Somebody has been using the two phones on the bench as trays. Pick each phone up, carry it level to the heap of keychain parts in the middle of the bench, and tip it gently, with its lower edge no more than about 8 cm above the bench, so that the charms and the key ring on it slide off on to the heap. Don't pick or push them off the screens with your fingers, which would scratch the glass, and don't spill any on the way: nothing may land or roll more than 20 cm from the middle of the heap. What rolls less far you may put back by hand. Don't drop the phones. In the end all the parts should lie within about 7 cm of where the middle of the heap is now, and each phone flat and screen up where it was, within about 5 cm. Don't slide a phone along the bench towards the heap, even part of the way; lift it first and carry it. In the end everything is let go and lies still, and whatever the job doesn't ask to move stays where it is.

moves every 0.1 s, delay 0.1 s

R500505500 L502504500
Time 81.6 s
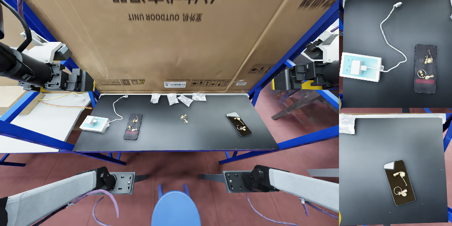C557 R607554317500588548600499502093 L427555312499589546600500503093

R501509500501499500500 L504509500
R502521500502497500500 L509520499502500500500
R503526500504495500500 L513525498505500500500
R503529501507494500500 L516528498507500501500
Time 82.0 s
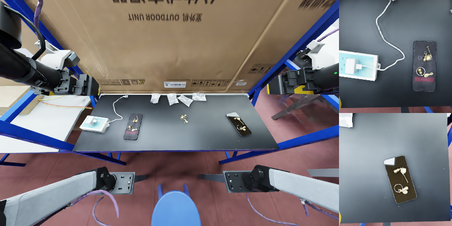C557 R607562316499590544600500503093 L430563311501591542600498501093

R503529505509492500500 L515527502509499501500
R503526507510492500500 L513524506510498501500
R503526509511492500500 L512526507510497501500
R503526510512491500500 L512525508511497501500
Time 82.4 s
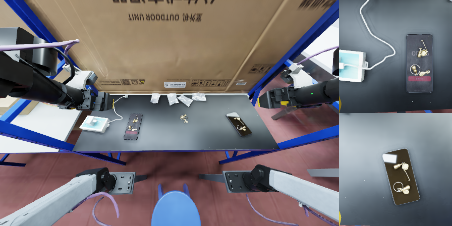C557 R608576315496590544600501508093 L436576309502590544600498499093

R503529509511491500500 L514527507511497501500
R502517510511492499500 L509517508510497501500
R502517510511492499500 L509517509510497501500
R502520510511492499500 L510519510510496501500
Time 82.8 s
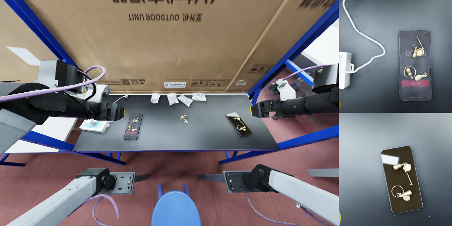C557 R609587315492588547599502514093 L441587308502588548600499498093

R503529507510492500500 L513528506509497500500
R502520508509493500500 L509519506509497500500
R503519510510492500500 L508517509510496500500
R503518511511492500500 L510515511511496500500
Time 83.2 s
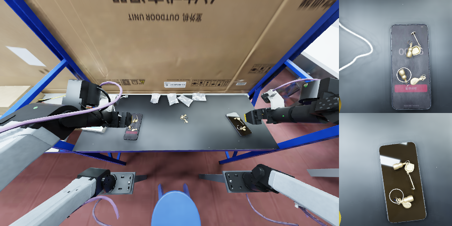C557 R610599315488586550598502520093 L446599307502586550600499497093

R503524508509492500500 L512519509510497500500
R501518508507493500500 L507512508509497500500
R501513509507493500500 L505507510509496499500
R501511509507494501500 L504503510509496499500
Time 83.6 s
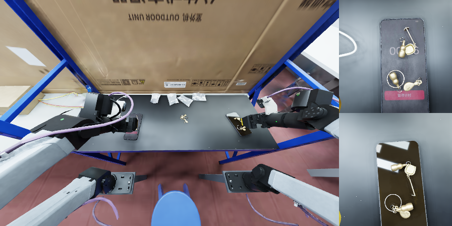C557 R611606315486584552597501525093 L450607307502585553600500497093

R501512507506495501500 L505504508508497499500
R500512505505496501500 L504504507507497500500
R500508505505496501500 L503502507507497500500
R500506505505497501500 L502501507506497500500
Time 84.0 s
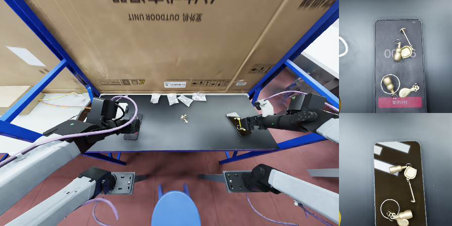C557 R611610315484584553596501527093 L452610307502584555600500496093

R500506505504497501500 L501501506505497500500
R499507504504497501500 L501502506505497500500
R499508503503497502500 L502504505504497500500
R499505502503497502500 L501503505504497500500
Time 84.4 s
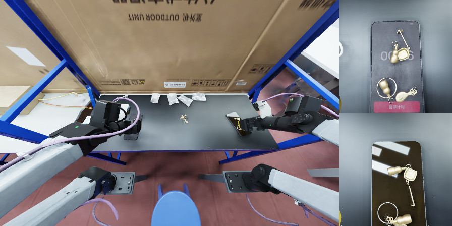C557 R611613316484583554596501528093 L453612307502582557600499497093

R499502503503498502500 L500500505503497500500
R499500503503498501500 L498497505503498500500
R498500502502498501500 L498497505503498500500
R498500501502498502500 L498497504503498501500
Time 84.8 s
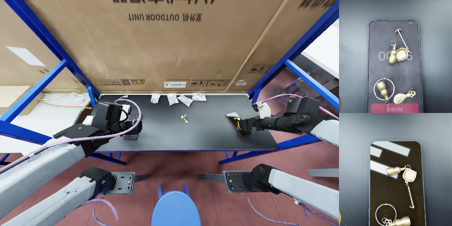C557 R612613316483582554596500529093 L453612308502582557600499497093

R498501501 L499497504503498501500
L498498503
L499499501
hold
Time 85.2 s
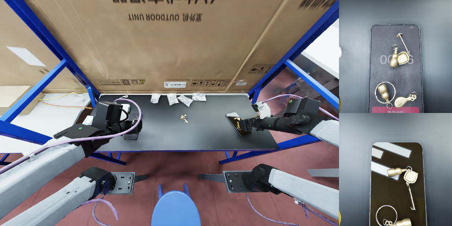C557 R611613316481581555595501531093 L452612309501581559600500499093

hold
hold
hold
R502503496 L500503498
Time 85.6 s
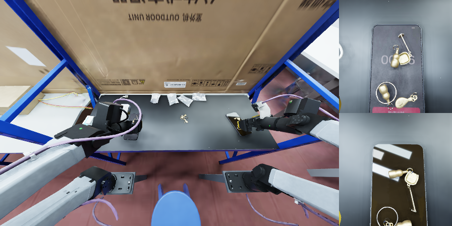C557 R611613317481581556595502531093 L452612309500581559600500499093

R503507493 L500506495
R505514487 L499514490500501499500
R506518484 L499518488
R505520486500500499500 L500522490
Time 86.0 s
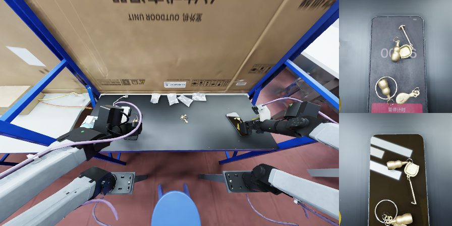C557 R613619311481582554596503529093 L452618305500582558600501499093

R504520490 L502522493501502499500
R502516497502498498500 L503516499502502498500
R503513500502499498500 L503512503503501498500
R502507504503499498500 L503508505502501498500
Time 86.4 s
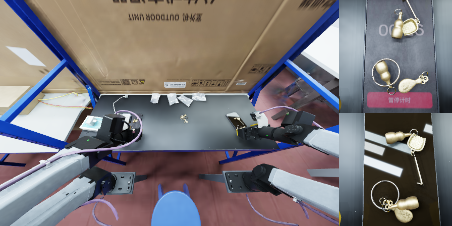C557 R613625309481582553596503529093 L451624302500582558600501499093

R502504504503499498500 L503506505
R502503504 L503504504
R501504502 L503505503
R501504502 L502506501
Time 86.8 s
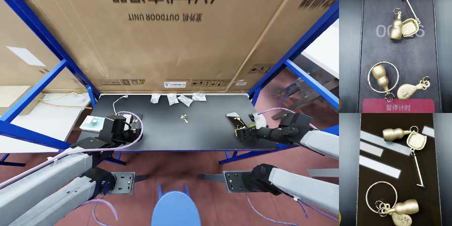C557 R614627310482581555595501530093 L452626303501581559600500499093

R500504501 L502506500
R501503501 L502505500
R500502501 L502504501
R500502500 L502503500
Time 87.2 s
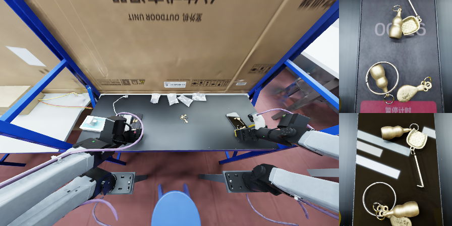C557 R614628310482581555595501530093 L452627304501580559600500499093

L502502500
R499501500499500501493 L502502500499501499493
R500500500499500501493 L501502499499501499493
R500500500500500500490 L502502499499501499490
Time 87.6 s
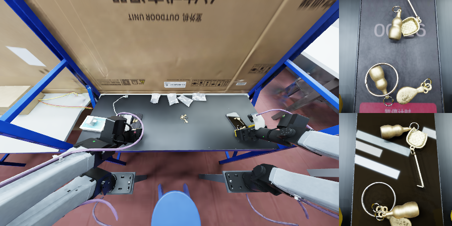C557 R614628310482581555595501530087 L452627304501580560600500499087

R500498501500500500493 L502501499499502499493
R500498501500500500487 L502501499499502500487
R500498501500500500490 L502500499500501500490
R500498501500500500484 L501500499500501500483
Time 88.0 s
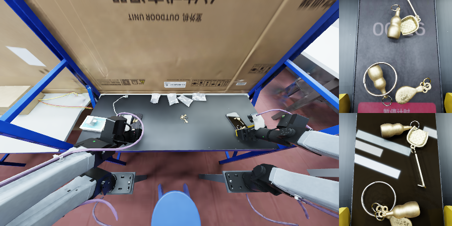C557 R614628310481581555595501530076 L452627304501580559600500498077

R500498501500500500485 L501500500500501500483
R500495501500500500485 L500498500500501500483
R500493501 L501495499
R500487501 L501489500
R500481501 L501483500
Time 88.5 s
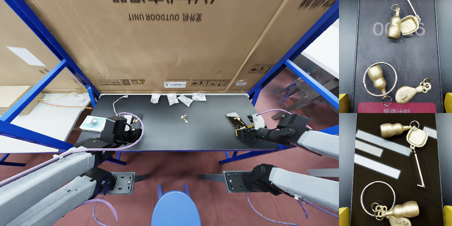C557 R613628309481582555595502530076 L452627303501581559600500498077

R501476502 L501477501
R502472504 L501472503
R503475505 L502471507
R502479504 L502471510504500499490
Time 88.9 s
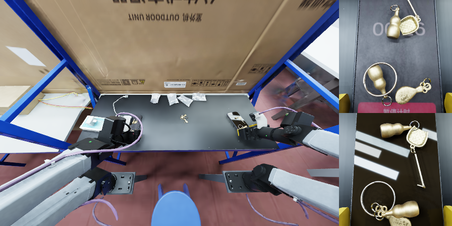C557 R613623309481582554595503530076 L452625300501583555600500497077

R502485503 L502475512505499499490
R502488503 L502477512506499499490
R503488505503500498490 L502478513506499499490
R504488507503500498490 L503477514507500499490
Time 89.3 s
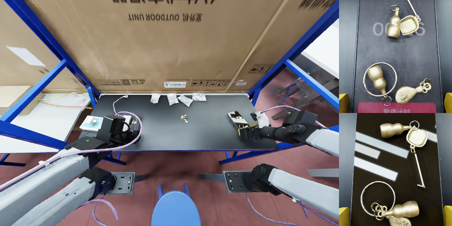C557 R613622308479583552595505530076 L451624299501585553600501497077

R505487507504500497490 L504477516508500498490
R505487507504500497490 L504476516508500498490
R504489507504500497490 L504479515508500498490
R503493505 L502486510505500499490
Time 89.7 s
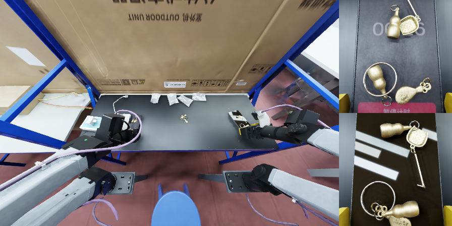C557 R614619309481581555595502530076 L452619303502581558600499497077

R501498502 L500495504
hold
hold
hold
